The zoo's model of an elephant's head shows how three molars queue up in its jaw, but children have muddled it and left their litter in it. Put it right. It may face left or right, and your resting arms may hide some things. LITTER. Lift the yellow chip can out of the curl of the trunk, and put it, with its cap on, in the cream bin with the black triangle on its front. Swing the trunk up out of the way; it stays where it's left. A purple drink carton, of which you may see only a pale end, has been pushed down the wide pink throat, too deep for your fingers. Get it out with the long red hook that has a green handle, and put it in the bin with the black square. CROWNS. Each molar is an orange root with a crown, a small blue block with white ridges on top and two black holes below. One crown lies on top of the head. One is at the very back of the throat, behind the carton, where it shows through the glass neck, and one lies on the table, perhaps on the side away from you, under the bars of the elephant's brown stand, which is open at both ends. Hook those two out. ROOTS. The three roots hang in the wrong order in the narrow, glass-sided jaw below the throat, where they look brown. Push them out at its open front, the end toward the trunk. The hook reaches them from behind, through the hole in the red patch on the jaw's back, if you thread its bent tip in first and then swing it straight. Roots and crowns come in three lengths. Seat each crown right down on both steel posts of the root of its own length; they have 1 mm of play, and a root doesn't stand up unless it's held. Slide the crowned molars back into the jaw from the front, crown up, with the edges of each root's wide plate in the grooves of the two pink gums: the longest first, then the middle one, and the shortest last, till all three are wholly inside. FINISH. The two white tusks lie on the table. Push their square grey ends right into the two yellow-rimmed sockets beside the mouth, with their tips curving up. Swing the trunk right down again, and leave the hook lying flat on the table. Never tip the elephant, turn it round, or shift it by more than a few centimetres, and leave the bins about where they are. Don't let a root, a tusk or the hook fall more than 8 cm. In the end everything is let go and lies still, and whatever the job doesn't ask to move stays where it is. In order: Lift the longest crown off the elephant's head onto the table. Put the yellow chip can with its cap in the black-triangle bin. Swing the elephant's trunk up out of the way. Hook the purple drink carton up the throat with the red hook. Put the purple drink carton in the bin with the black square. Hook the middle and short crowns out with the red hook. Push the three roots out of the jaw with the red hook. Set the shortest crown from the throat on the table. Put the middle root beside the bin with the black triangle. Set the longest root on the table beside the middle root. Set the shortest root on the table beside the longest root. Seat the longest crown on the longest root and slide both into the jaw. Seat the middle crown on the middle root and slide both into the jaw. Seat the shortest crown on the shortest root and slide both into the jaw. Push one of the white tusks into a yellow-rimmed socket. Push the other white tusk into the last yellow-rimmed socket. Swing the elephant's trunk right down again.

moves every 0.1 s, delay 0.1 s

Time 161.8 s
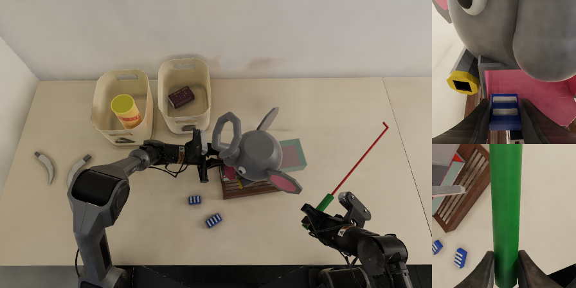C565 R560686280473589537571544445018 L506703331589544512512503401024

R538506519499484480490 L477496489501501500505
R539505519498483481490 L479498482
R540506518497483482490 L481501477
R540505518497482483490 L481502476501502500500
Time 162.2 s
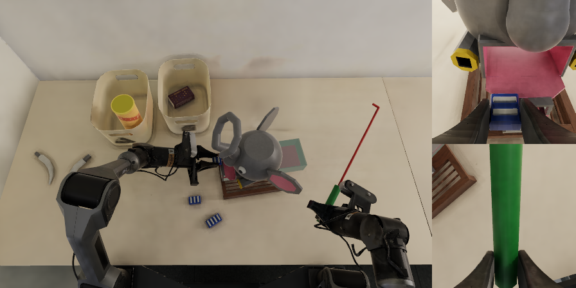C565 R571690284486595528587526458018 L499703328588545513513502401024

R540506517497481484490 L483504475501501501500
R540506516496480485490 L485504474
R540506515495480487490 L487505472502501501500
R540506514495479488490 L488505472
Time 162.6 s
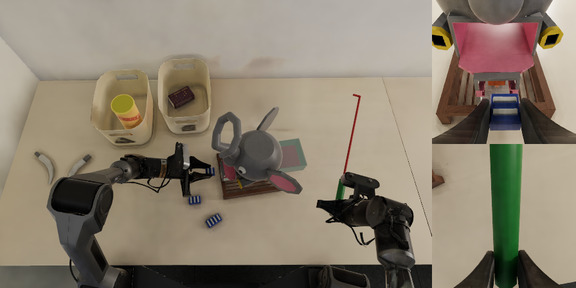C565 R582694288495598519597509476018 L494706319588547512512502401024

R540507513494479490490 L488505473502499500500
R539509512494478490490 L488506474502499501500
R539508511494478492490 L489506474
R539509511494478492490 L489506473501499501500
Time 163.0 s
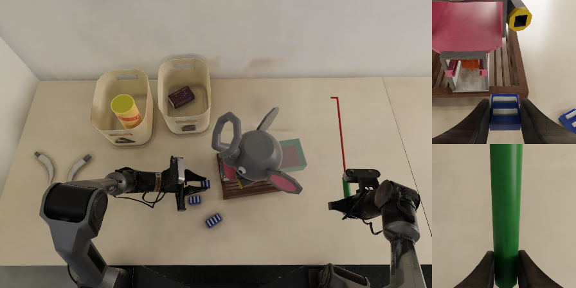C565 R593699290500600508600500500018 L491709310587548512513502401024

R538509510494478494490 L488507473
R537509509495477495490 L488507473502499501500
R537509508495477496490 L489507474
R537510507495476496490 L489507473502499501500
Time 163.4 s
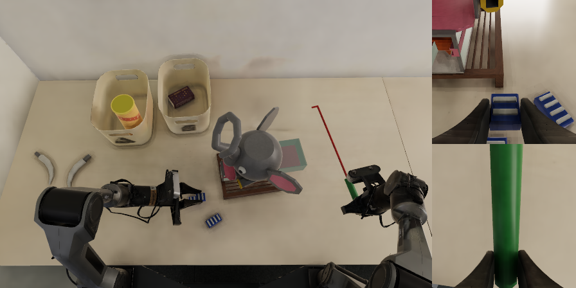C565 R603703292502600499597498525018 L487712301586549513514502401024

R537510507495476497490 L490507474
R536510507496476497490 L490508474501499501500
R535510507496476498490 L491510477
R535510506497476499490 L492512478
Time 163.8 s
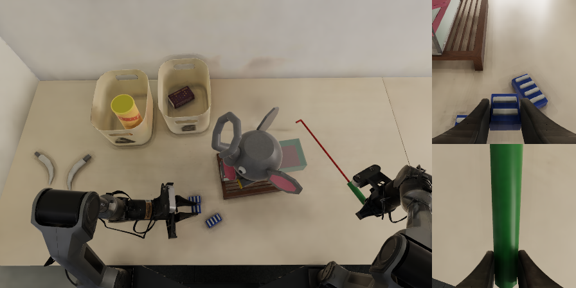C565 R613708293503600493586501550018 L483715292585551515515503401024

R531509503498476499490 L493514480
R527507501498476500490 L494515480501500499500
R512505492499484499490 L497512487
R501502486500492498490 L499509493
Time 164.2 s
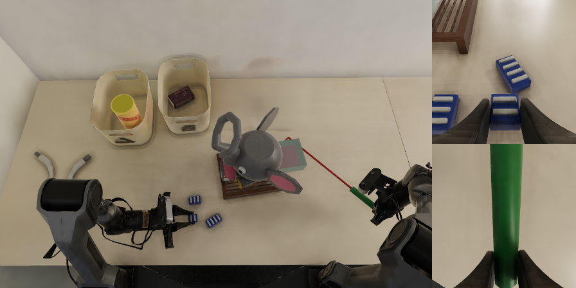C565 R620712293503599490570505571018 L481721286584552515515505401024

R494501482 L500506497
R497499487 L500503497
R498498490 L501502498
R498497491 L501502498
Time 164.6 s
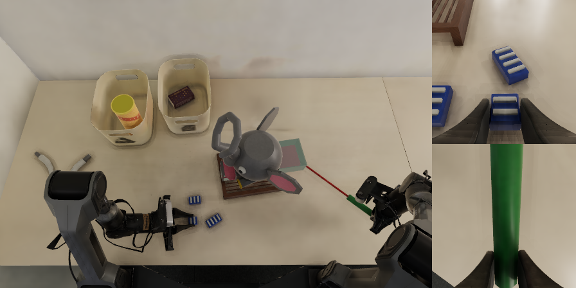C565 R617714288503599490567506574018 L481724286584552515515505401024

R497497491 L501502498
R498498492 L501501498
R499498493 L501500499
R499497493 L501500499
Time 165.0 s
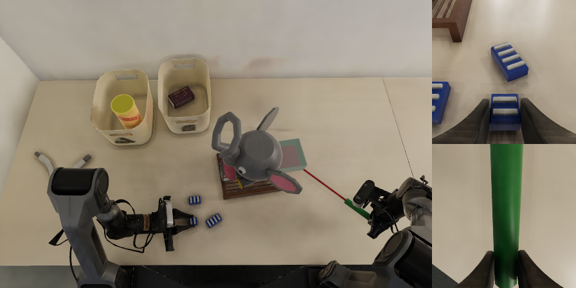C565 R615714285503599490567506574018 L481725285584552515515505401024

R499497493 L501500499
R499497494 L501500499
R501498496
R503497498
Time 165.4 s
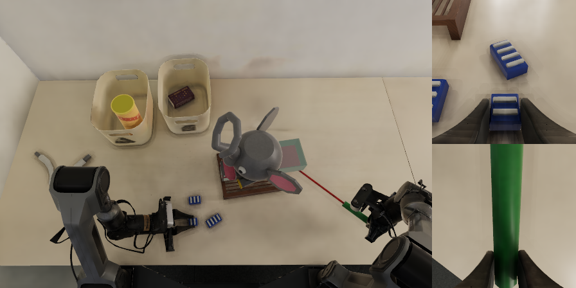C565 R613714283503599490567505574018 L481726285584552515515504401024

R504497500 L501498500
R504497500 L501498500
R504497500 L501498500
R504497500
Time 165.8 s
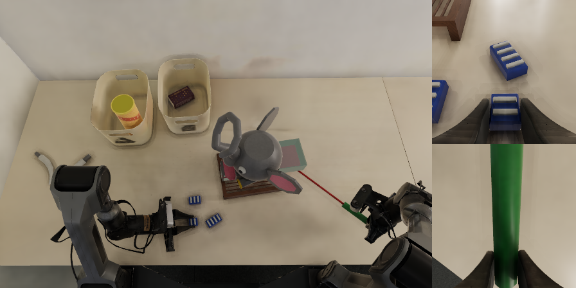C565 R613714282503599490567505574018 L481726285584551516515505401024

R504498500
R503499500
hold
hold
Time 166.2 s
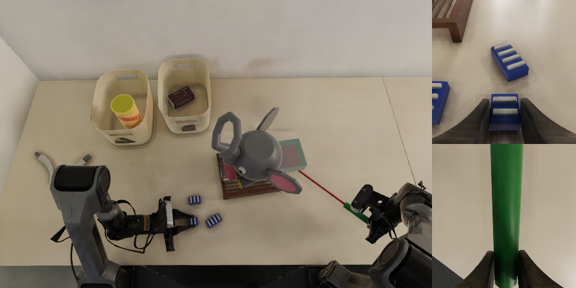C565 R614713282505599491567504575018 L481726285585551516516505401024

hold
hold
L500500499500500500518
L500500499500500500518
L500500500500500500510
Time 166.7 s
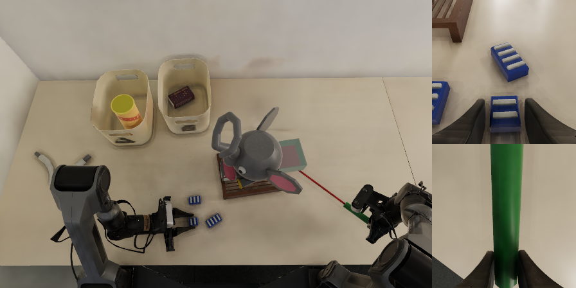C565 R614713282505599491567504574018 L481726285585551516516505401036

hold
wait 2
L501484503498499500500
L502468507497499499500
L506468519491496496500
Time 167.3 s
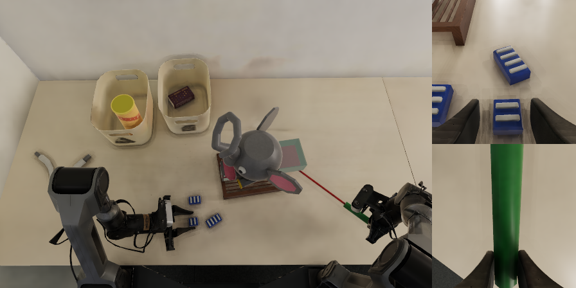C565 R614713282505599491567504574018 L481723287585550517517505402041

L509476528487495494500
L508487527489495495500
L508490530487494495500
L509490534486493495500
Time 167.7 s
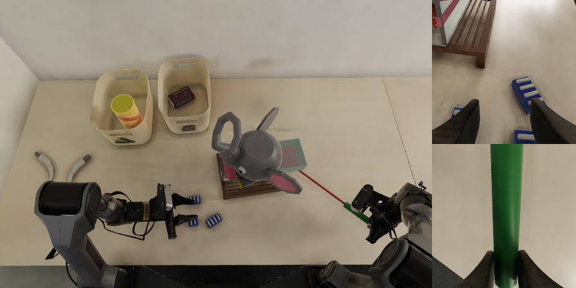C565 R614713282505599491567504574018 L483715294587547516523491403041

L507492527488495496500
L506494528487493496500
L506495531485492495500
L507495537482490495500
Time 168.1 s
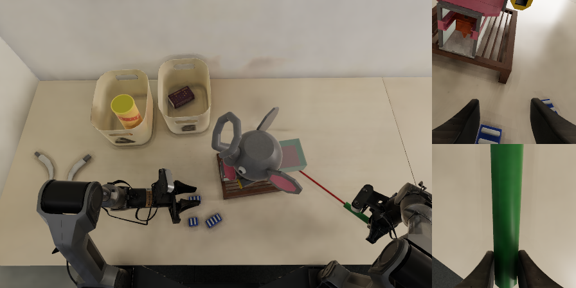C565 R614713282505599491567504574018 L485713305588545517530476408041

L507496539481489494500
L507497537481489494500
L507498535481488494500
L507497533481488494500
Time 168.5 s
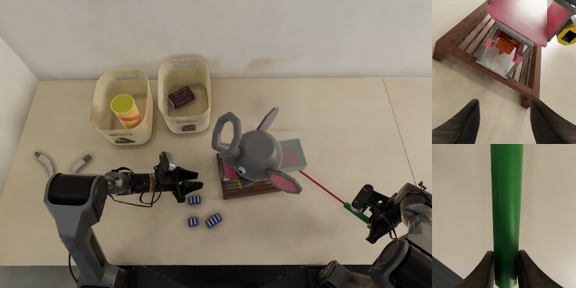C565 R614713282505599491567504574018 L486712317588543519539455419041

L508497533481488494500
L509497533481488494500
L509497532481488493500
L511497530481489493500
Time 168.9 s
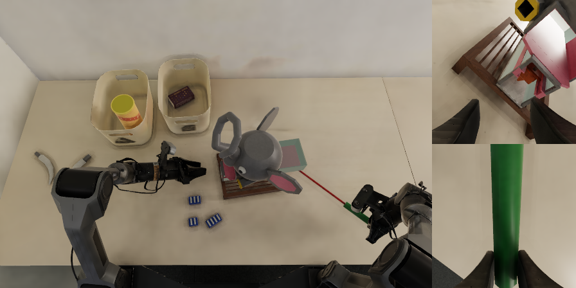C565 R614713282505599491567504574018 L489712328589541521544436437041

L512496528482489493500
L509496519488493495500
L509496516489493496500
L510496516489494496500
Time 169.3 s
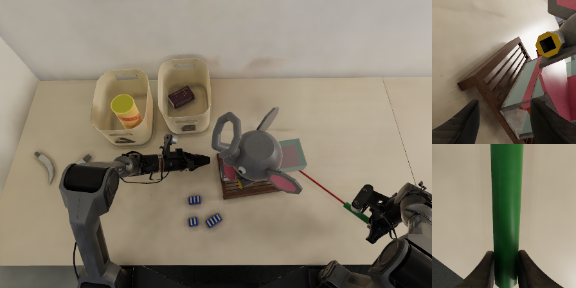C565 R614713282505599491567504574018 L491711335590538522544422455041

L511495516489494495500
L508496512493495497500
L507496510494496497500
L507496510495497497500
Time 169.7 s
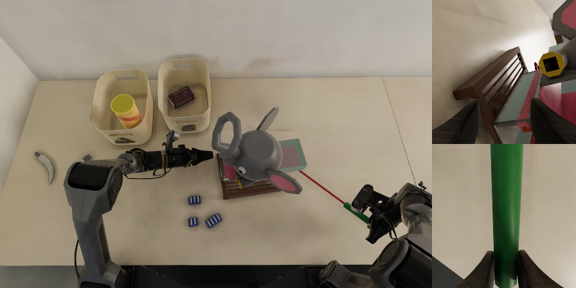C565 R614713282505599491567504574018 L494711338590537523542416467041

L508496511494497497500
L508495510494497497500
L509494509494497497500
L508494508495497497500
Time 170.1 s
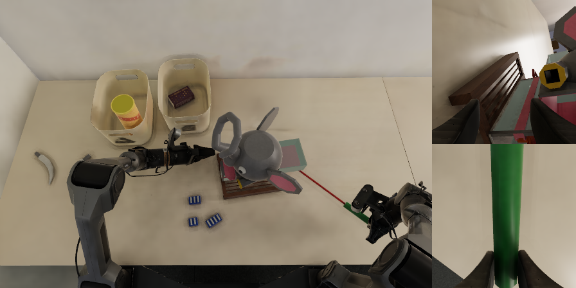C565 R614713282505599491567504574018 L495710340591535522541412475041

L506495507498497498500
L504496506
L503496505
L502497504
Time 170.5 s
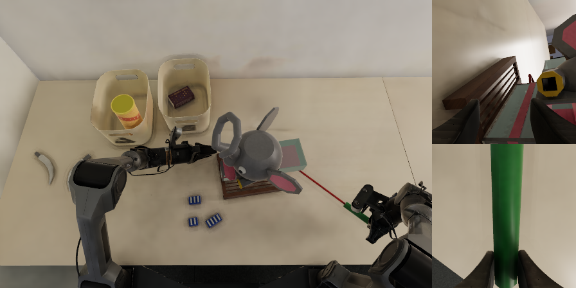C565 R614713282505599491567504574018 L497710341591534523539410479041

L502497504
L502497504
L501498503
hold
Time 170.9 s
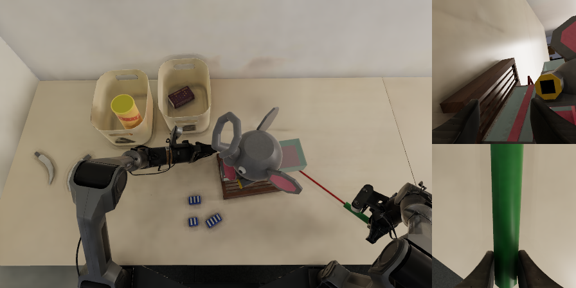C565 R614713282505599491567504574018 L497709342591534524539410478041

hold
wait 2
R499502498
R498504496501500501490
R497505495
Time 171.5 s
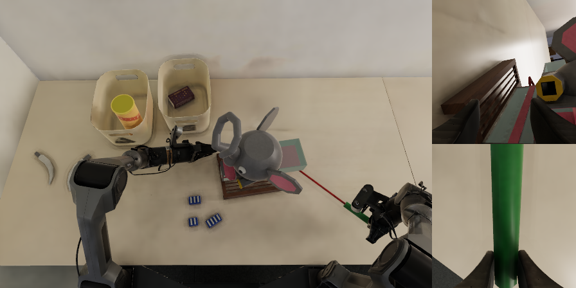C565 R614713282505599491567503574018 L497709342591534524539411479041

R495506492
R494508491
R493507492500500502490
R492506492
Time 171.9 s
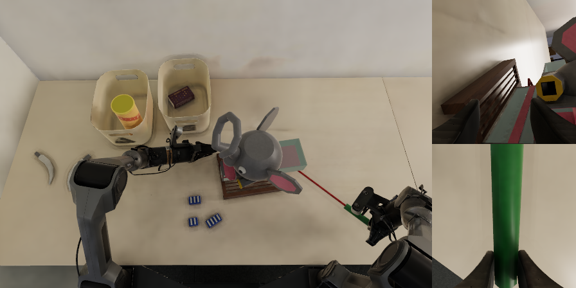C565 R614715281505600492567502574018 L497709342591534524539411479041

R491505491
R492504493
R492504494
R491503494
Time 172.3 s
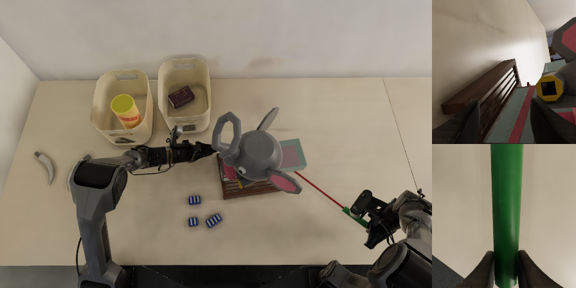C565 R613715279505600492567502574018 L497709342591534524539411479041

R489503494
R488503495
R487503495
R487503493
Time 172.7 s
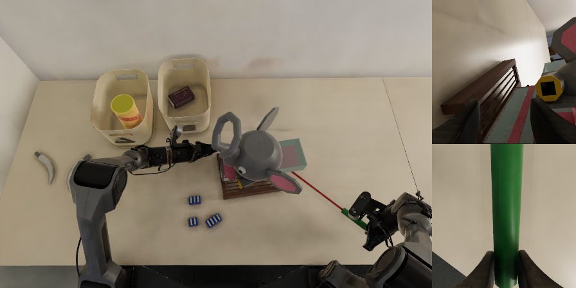C565 R612715278505600492567502574018 L497709342591534524539411479041

R489503494
R489503493
R489503492
R489503492
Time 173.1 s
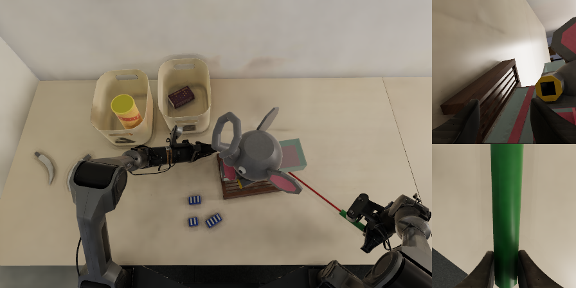C565 R610715277506600493567502574018 L497709342591534524539411478041

R490503492
R490503491
R490503491
R491503492
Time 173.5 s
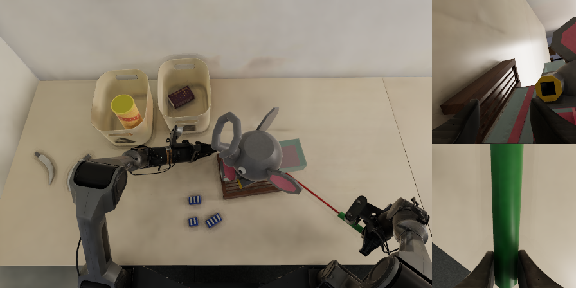C565 R609715275506600493567501574018 L497709342591534524539411478041

R492503494
R493503495
R494503496
R494503496
